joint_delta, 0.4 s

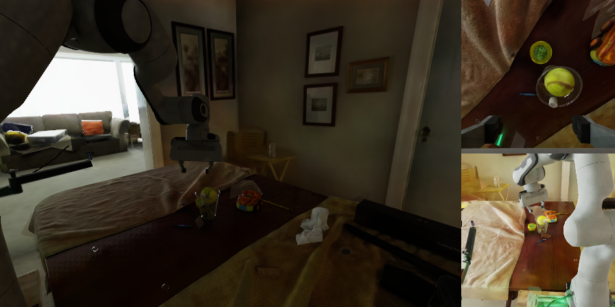R joints 18 37 11 -95 -12 110 36, 546 261 189, -27 -24 -93, 69 -73 -1, 78. Camera 117 -427 480, 64 72 -27, 75 -66 0

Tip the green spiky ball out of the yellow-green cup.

R544657493703452415453500
